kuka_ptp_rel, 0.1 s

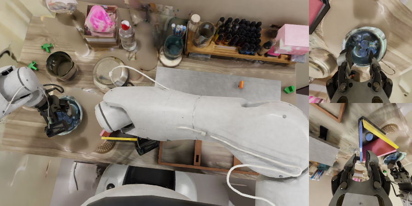R joints 26 -104 -31 -87 -124 -44 -44, 279 118 168, 0 1 -100, -62 78 0, 27. L joints 10 -11 15 -99 146 -38 54, 259 388 78, -20 -22 -96, -54 84 -8, 45. Camera 223 24 913, 17 3 -99, 18 -98 0

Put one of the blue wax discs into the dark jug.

R: PTP_REL {A1 0.51, A2 -0.23, A3 -0.39, A4 0.00, A5 1.14, A6 0.51, A7 0.40}
R: GRIP(28.4)
L: PTP_REL {A1 2.37, A2 -0.02, A3 -2.40, A4 -0.03, A5 0.89, A6 -0.03, A7 0.35}
L: GRIP(47.0)
